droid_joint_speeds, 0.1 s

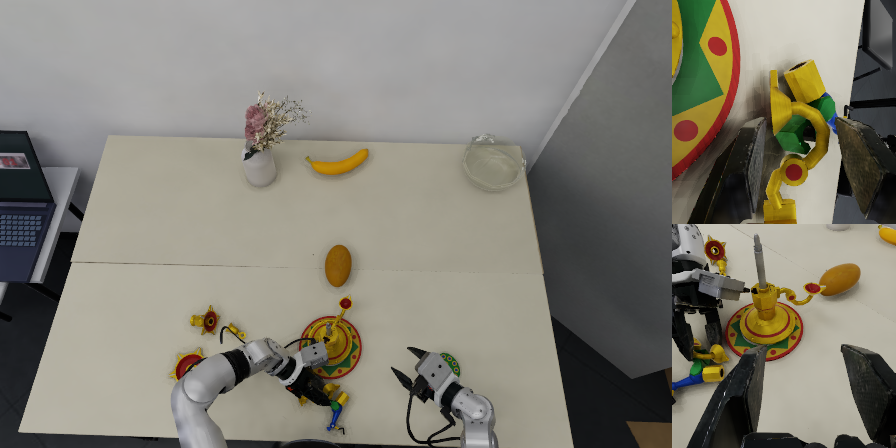R joints -6 -46 -27 -37 36 58 53, 260 -155 156, 59 69 -42, 76 -65 1, 45. L joints -86 43 -105 13 -93 29 -46, 209 4 27, -36 -69 -63, -71 -23 66, 42. Camera 72 -42 1107, 46 3 -89, 3 -100 -2

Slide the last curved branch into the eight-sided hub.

[0.00, 0.00, 0.00, 0.00, 0.00, 0.00, 0.00, 0.45, 0.01, 0.01, 0.02, 0.00, 0.01, -0.01, -0.01, 1.00]
